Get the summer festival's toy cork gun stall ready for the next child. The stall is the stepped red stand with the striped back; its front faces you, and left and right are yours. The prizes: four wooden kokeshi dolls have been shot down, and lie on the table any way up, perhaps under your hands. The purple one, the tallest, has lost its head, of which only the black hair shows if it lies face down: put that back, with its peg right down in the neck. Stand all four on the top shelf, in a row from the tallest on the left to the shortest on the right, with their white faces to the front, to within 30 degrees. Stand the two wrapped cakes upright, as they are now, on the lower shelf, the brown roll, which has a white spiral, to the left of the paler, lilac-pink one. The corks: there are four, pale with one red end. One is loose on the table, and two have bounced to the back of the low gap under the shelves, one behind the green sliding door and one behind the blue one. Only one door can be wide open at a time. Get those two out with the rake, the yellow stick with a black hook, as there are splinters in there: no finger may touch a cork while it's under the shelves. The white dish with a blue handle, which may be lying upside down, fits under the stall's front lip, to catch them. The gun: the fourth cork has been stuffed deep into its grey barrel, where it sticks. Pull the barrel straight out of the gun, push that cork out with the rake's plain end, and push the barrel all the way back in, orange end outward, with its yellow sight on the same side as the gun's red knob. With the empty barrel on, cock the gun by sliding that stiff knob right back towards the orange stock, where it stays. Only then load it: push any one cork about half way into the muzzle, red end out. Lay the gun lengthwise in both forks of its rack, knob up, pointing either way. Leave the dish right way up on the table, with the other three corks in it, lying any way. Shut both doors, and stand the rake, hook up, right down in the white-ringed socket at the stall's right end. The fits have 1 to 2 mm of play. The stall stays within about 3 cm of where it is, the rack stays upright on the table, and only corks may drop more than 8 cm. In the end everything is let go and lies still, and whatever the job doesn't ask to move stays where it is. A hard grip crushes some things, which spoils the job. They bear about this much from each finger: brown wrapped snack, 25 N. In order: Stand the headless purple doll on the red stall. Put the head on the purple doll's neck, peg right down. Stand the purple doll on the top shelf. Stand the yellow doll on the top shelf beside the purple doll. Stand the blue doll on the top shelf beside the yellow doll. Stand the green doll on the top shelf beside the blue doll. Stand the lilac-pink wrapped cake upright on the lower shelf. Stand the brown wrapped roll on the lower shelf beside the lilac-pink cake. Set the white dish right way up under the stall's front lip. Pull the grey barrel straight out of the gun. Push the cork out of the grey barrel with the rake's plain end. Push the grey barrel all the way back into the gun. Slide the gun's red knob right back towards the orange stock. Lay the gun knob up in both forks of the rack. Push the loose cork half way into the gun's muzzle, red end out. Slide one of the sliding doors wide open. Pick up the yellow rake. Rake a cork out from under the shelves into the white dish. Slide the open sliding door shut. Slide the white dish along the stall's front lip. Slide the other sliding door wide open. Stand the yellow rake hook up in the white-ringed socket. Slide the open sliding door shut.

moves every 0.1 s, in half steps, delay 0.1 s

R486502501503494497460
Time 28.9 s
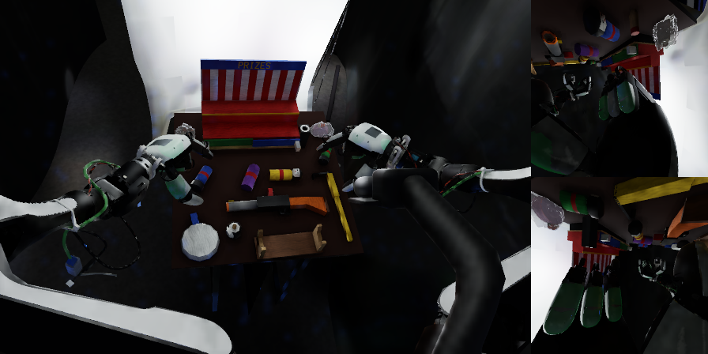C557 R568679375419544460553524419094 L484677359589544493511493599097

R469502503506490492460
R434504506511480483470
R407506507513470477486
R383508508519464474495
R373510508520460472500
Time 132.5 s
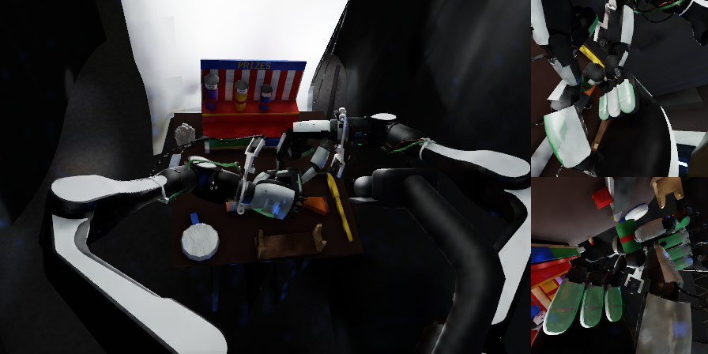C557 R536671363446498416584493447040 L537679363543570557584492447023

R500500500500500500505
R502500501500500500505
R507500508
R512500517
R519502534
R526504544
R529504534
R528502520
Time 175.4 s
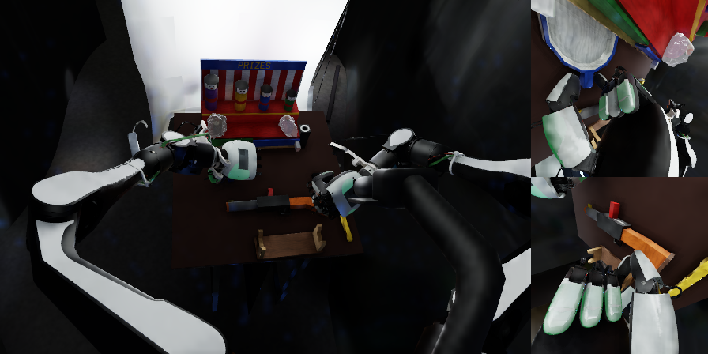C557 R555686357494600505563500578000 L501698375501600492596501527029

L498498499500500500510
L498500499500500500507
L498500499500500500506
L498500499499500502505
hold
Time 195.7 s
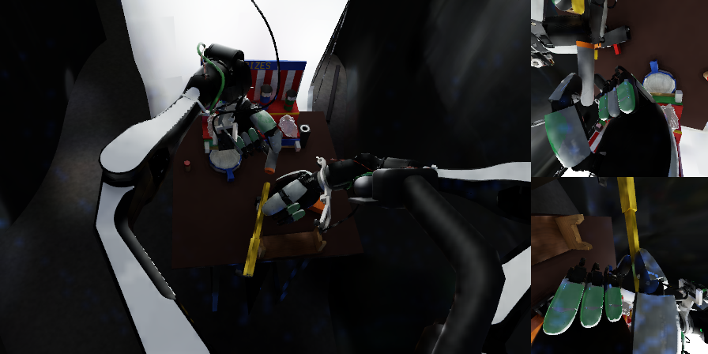C557 R520668336407467485537412469010 L524662371593530480476593527020

R501500508
hold
hold
R498500496
R497500497
hold
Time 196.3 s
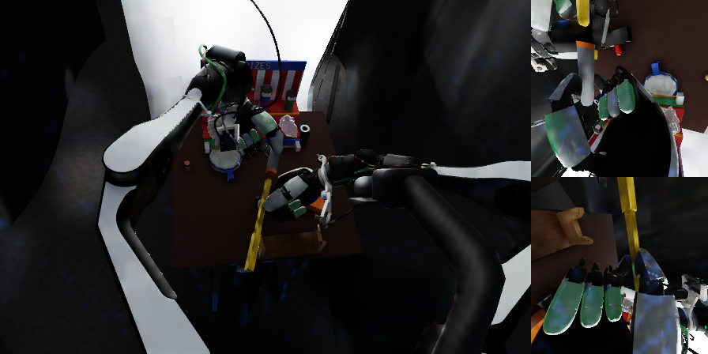C557 R520668338407467486536411470010 L525662371593530480476593526020

hold
hold
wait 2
R503500503
R505500504500498500494
R508500509
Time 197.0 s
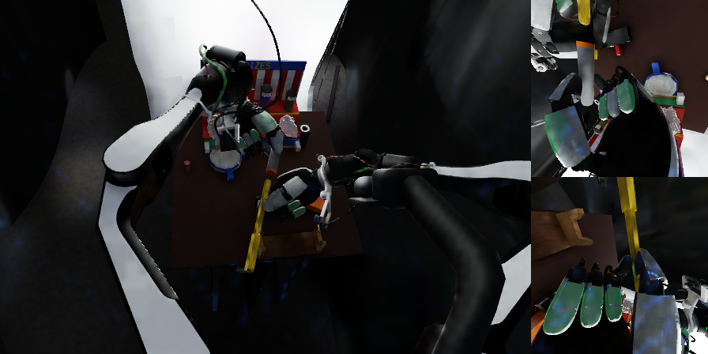C557 R520668338407467485536411471010 L525662371594529480476594526020

R510500513498496499494
R508500512
R506500512499498502494
R504500508
R503500505
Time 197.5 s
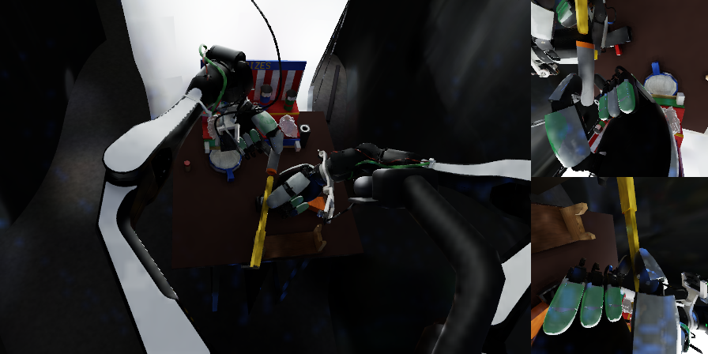C557 R522668340407466483537412472010 L525662371594529480476594526020

hold
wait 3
R500502503
R500502503498498499494
R498500506
R498502506
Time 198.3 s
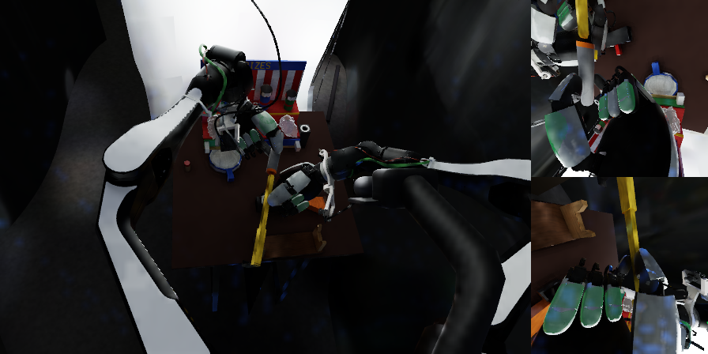C557 R523668341407467483537411473010 L525662371594529480476594526020

R498500509
R498498509
R500496510
R500496510
R500496513
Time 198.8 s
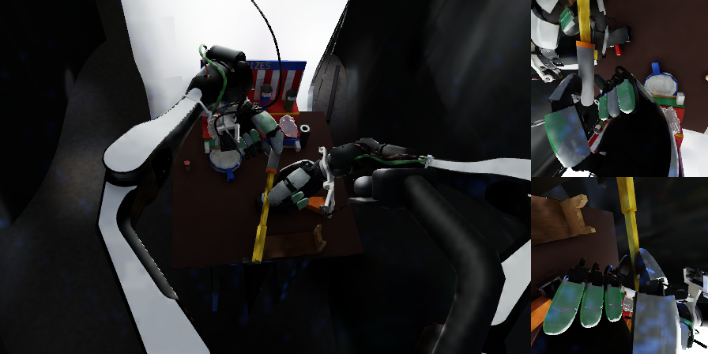C557 R523668343407467483537411473010 L525662371594529481476594526020

R500496513
R500496513
R500498510
hold
hold
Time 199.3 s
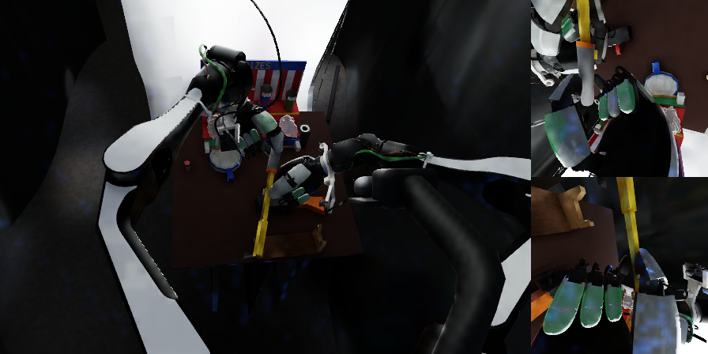C557 R523667346407467483537411473010 L525662372594529481476593526020

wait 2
R500498503
R501498506
R501496514
R502496520
R502496523
R501494524
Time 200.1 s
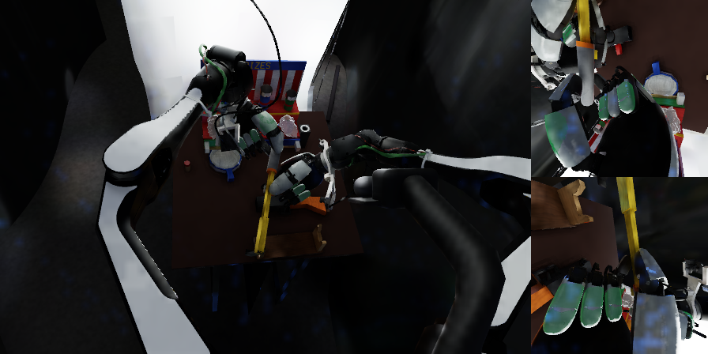C557 R524667348407467482537411474010 L525662372594529481476594526020

R503494525
R501494524
R502496517
R500496516
R501496514
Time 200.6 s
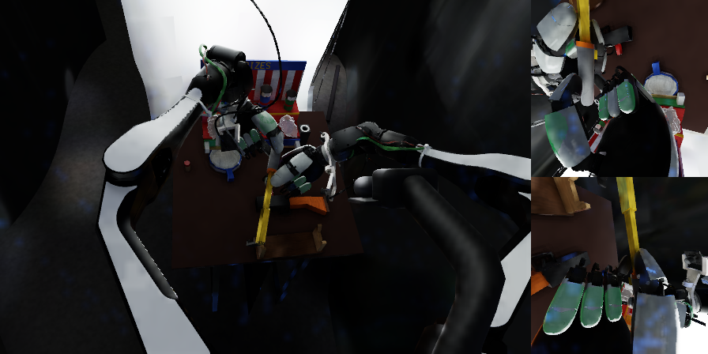C557 R524666352407467482537411473010 L525662372594529481476594526020

R501496514
R501496514
R500496516
R500498513
R500496510
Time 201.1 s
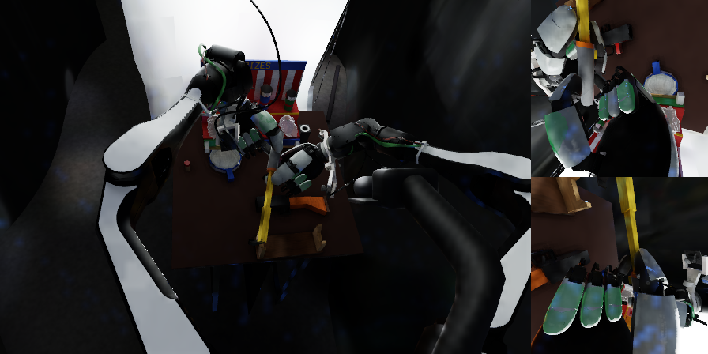C557 R524666353408467480537411474010 L525662372594529482476594526020

R500498510
R501498508
R501498508
R501498508
R501498508
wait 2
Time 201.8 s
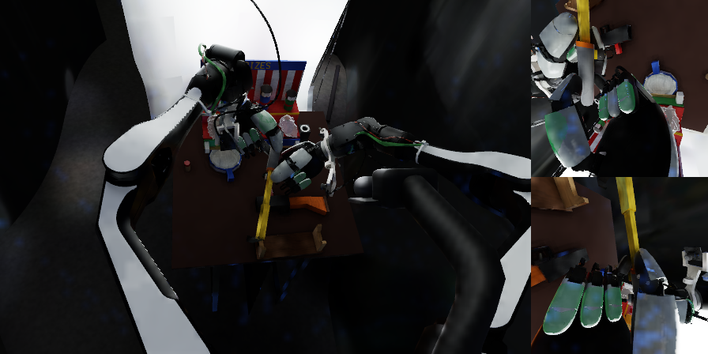C557 R524666355408467482537411474010 L525662372594529481476593526020

hold
R499502492
R498504483
R495506468
R494510457
R491510444
R492512437
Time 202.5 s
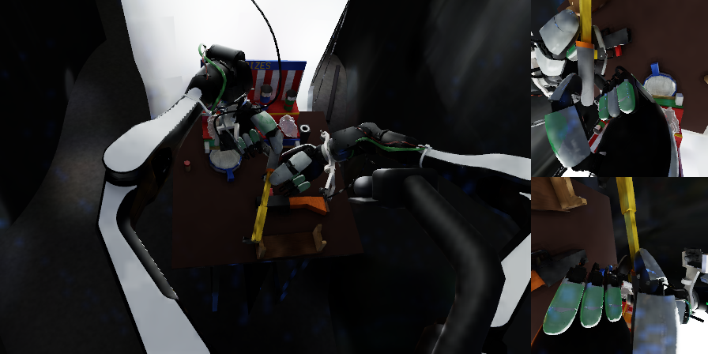C557 R523666352407466484537412471010 L525662371593529480476594525020

R491514431
R493514430
R493510442502498501495
R494506457506500502495
R495494481529508505495 L491498505499496502490
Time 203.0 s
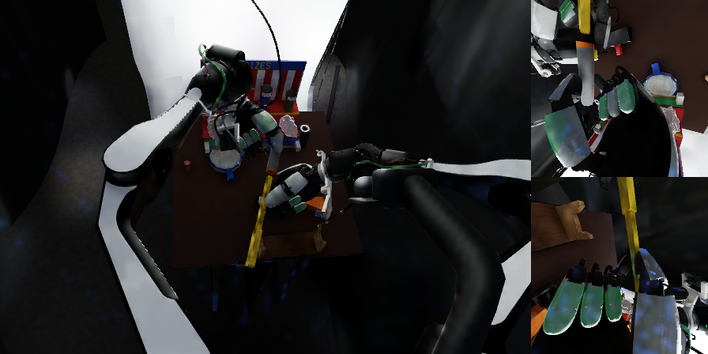C557 R521668340408466483538412471010 L525662371594529481476594526020

R495484496546514509495 L481496510497492500490
R499466504563518515495 L464494519495484503490
R504456508569520517495 L447494527493478505490
R512452504574514514495 L443492529492474504490
R513452506569516510495 L445492527493472502490
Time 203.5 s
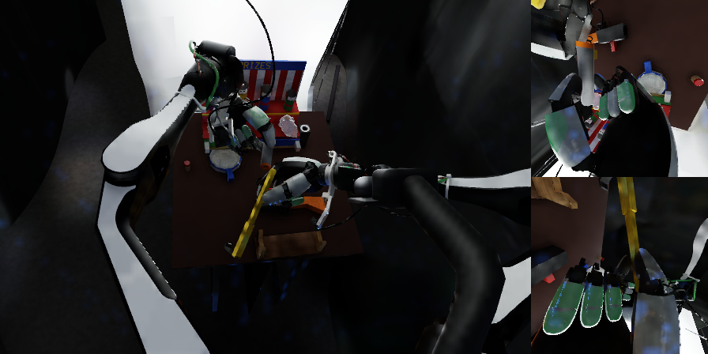C557 R520662341409465477541441430010 L519662375595531489472594520020

R518450509564518510495 L452496521492472501490
R525458505572510504495 L459498516492474501490
R530470504572504497495 L466504511490474500490
R530476504570502493495 L471506510490474497490
R533488504571500488495 L479510506490474497490
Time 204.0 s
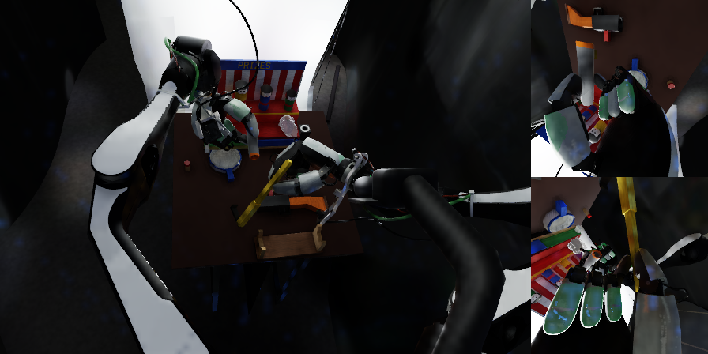C557 R524652344408478467535493407010 L510661380595531509468595507020

R534496502569498484495 L483514505490474497490
R537508502566494479495 L489518501490476497490
R539514503566492476495 L494518498488476496490
R542526503564490472495 L498520496488476496490
R542532503564488469495 L501522496488476496490
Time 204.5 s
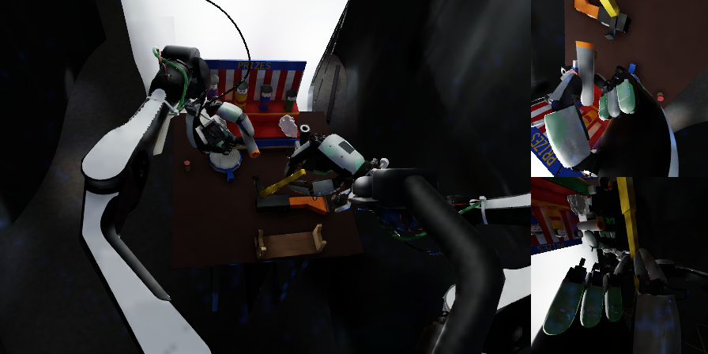C557 R533652346409515461542542419010 L508664382591529528472596491020

R546542504560486464495 L502524494488476496490
R549546503559484463495 L505524494487474494490
R552554503556482460495 L506524492485474496490
R554558503554482459495 L508524491485476496490
R558564501551480456495 L508524491485476496490
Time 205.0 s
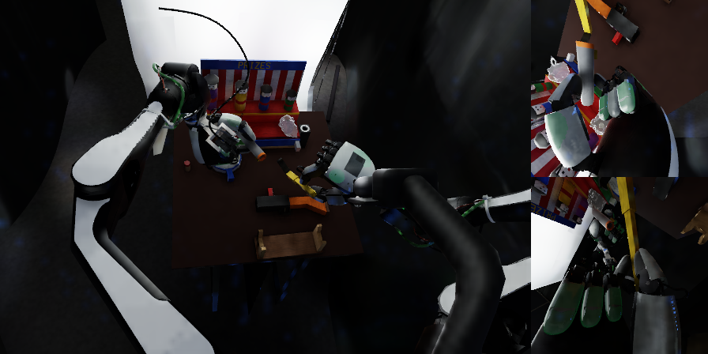C557 R544662348426560472566560455010 L510670381584530545480595474020

R561566498549478455495 L508524491485474496490
R565568499549478452495 L506524492484474497490
R567570497545478451495 L505524494484474497490
R566572494542476449495 L503524497483474499490
R570572493540474447495 L503524497483474499490
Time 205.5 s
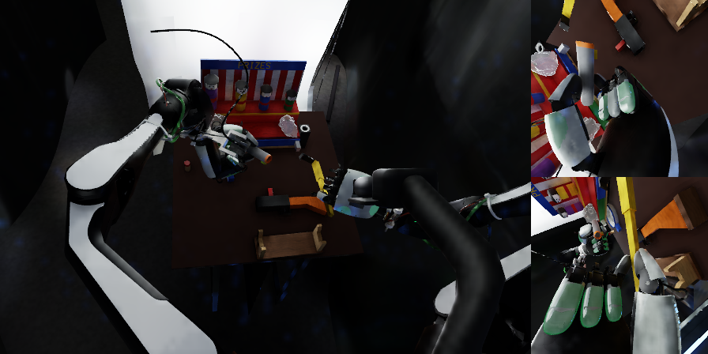C557 R560675350459591498591541493010 L513675381572535560490590458020

R570570490539474449495 L500522500484472500490
R570568490536472449495 L499522502484474500490
R551568488523478462495 L496516505484474497490
R534566486515486476495 L497514507484474495490
R514560489504494488495 L497504510485476483490
